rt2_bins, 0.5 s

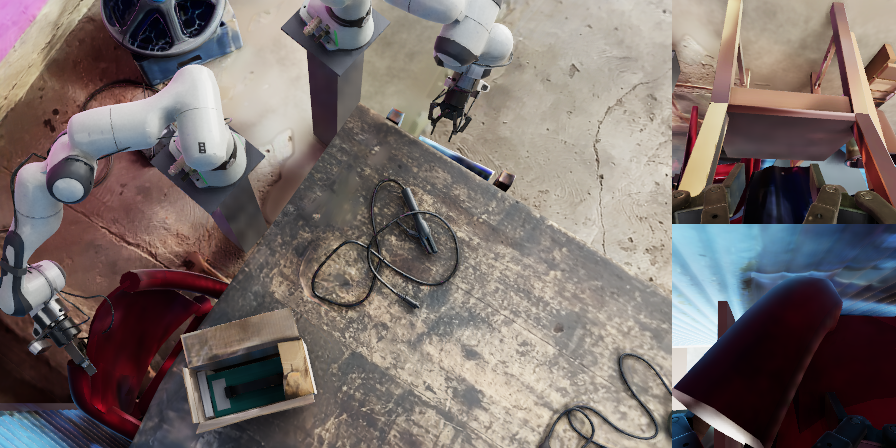R 122 -925 -78, 97 -15 -20, -20 2 -98, 88. L 372 311 -286, 24 -74 -62, 95 31 0, 57. Camera 671 -555 2015, -15 18 -97, 75 66 0

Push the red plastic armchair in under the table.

0 107 110 140 125 123 123 0 128 128 128 128 128 128 90
